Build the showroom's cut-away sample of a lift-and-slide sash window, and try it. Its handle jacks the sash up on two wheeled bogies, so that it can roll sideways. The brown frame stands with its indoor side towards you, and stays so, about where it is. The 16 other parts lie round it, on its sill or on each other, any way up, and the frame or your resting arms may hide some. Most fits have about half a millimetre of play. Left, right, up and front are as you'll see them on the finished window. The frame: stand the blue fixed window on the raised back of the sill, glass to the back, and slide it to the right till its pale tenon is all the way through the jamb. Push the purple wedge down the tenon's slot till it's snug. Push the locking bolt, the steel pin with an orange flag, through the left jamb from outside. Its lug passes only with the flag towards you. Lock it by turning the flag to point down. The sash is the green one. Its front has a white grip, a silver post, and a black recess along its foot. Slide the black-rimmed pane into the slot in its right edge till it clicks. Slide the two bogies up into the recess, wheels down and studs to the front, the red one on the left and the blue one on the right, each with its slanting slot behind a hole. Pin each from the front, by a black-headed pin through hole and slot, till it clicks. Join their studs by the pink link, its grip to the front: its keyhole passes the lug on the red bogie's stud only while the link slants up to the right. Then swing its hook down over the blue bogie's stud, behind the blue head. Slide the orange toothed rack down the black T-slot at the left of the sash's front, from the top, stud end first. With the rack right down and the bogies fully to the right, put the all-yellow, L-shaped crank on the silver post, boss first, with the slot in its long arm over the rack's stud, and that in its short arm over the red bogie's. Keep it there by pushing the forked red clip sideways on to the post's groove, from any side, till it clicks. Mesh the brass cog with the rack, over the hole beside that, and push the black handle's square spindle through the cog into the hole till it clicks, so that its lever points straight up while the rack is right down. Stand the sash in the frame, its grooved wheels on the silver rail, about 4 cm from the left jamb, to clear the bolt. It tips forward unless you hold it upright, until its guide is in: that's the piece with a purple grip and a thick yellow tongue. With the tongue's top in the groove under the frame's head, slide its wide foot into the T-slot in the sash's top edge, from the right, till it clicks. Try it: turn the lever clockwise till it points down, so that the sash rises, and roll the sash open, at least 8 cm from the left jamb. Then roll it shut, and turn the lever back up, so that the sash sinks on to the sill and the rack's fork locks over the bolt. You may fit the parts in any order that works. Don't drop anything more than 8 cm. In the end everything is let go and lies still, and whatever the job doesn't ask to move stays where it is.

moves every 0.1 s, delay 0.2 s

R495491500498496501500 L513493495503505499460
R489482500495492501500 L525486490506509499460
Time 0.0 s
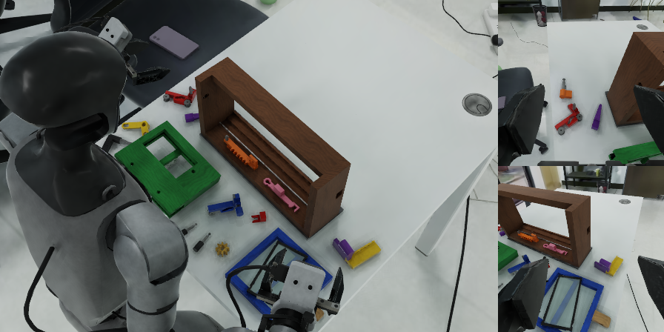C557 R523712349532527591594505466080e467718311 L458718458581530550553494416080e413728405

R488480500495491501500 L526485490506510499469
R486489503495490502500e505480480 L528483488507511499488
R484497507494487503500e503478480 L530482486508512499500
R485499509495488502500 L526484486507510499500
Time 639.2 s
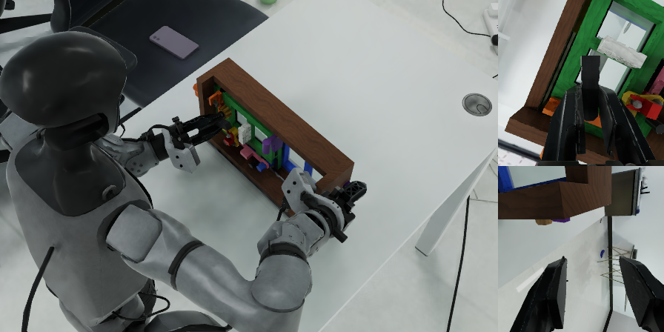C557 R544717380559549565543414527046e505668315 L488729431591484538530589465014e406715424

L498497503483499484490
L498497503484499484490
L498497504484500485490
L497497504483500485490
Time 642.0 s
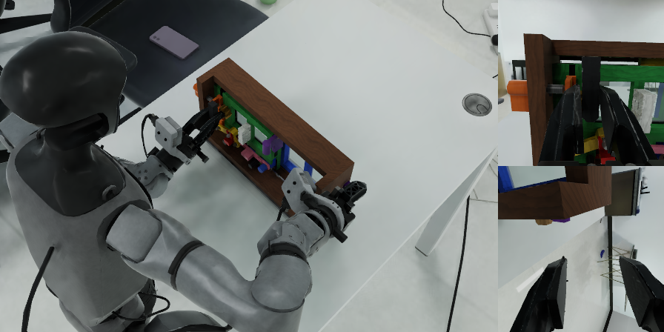C557 R544717380559549565543414527046e505668315 L486727434570466563566497425019e412726410

L502502497
L502501498
L497503493
L491505490
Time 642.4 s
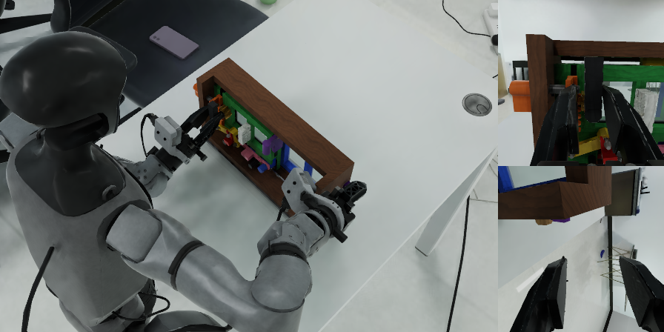C557 R544717380559549565543414527046e505668315 L485727434570466563566498425022e411726410

L487506487
L488504487
L490503488
L491503490
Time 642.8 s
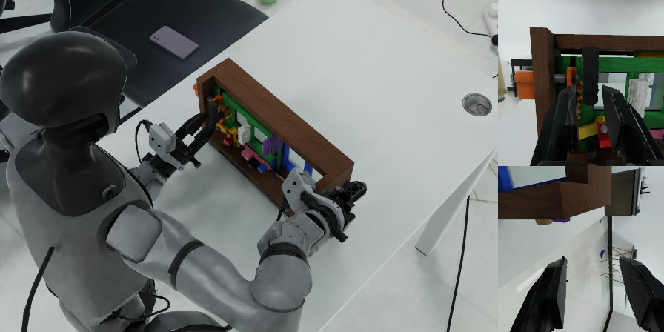C557 R544717380559549565543414527046e505668315 L483729432571467562565498424022e410726409

L493502491
L494502492
L494503493
L494503493
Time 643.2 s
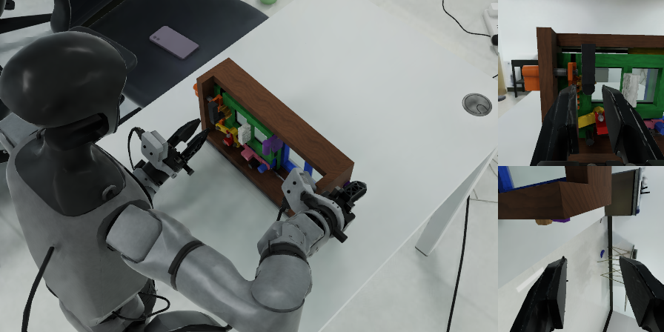C557 R544717380559549565543414527046e505668315 L479731428571466562565498424022e407726407

L494503493
L496503495
L498502496
L499501498
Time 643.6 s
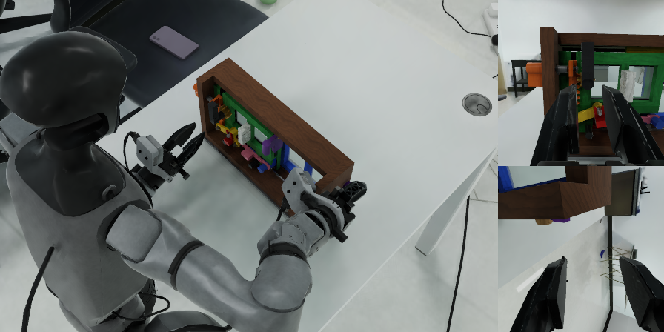C557 R544717380559549565543414527046e505668315 L477731427571466562565498424022e406727406

L499501498
L499501498
L499501498
hold
hold
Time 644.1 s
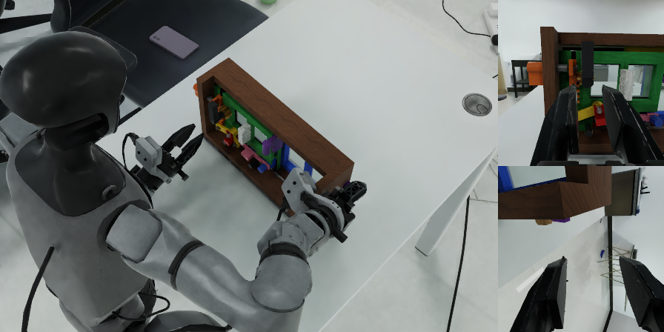C557 R544717380559549565543414527046e505668315 L477732426571466562565498424022e406727406

hold
hold
hold
hold
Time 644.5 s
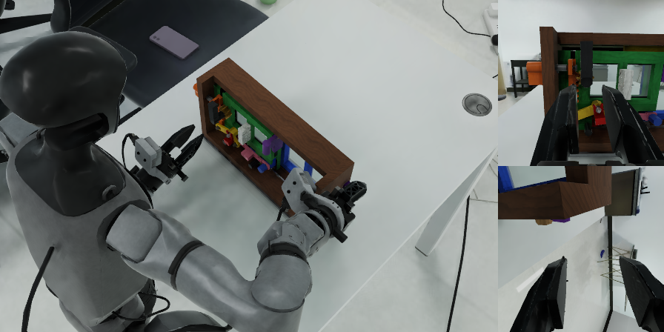C557 R544717380559549565543414527046e505668315 L477732426571466561565499424022e406726406

hold
hold
hold
hold
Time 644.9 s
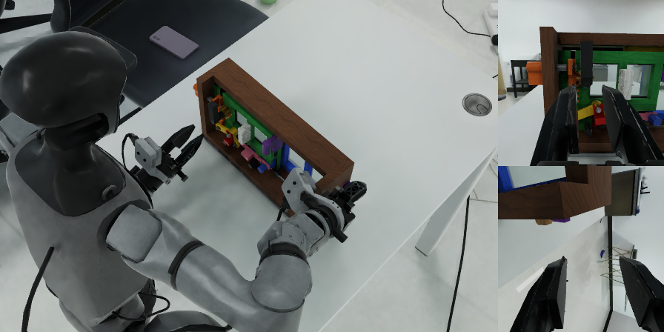C557 R544717380559549565543414527046e505668315 L477732426571466561565499424022e406726406

hold
hold
hold
hold
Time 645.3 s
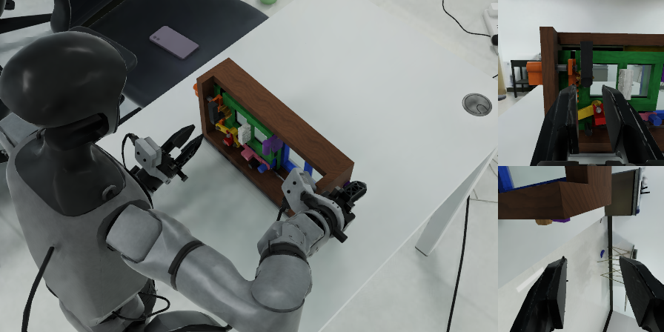C557 R544717380559549565543414527046e505668315 L477732426571466561565499424022e406726406

done
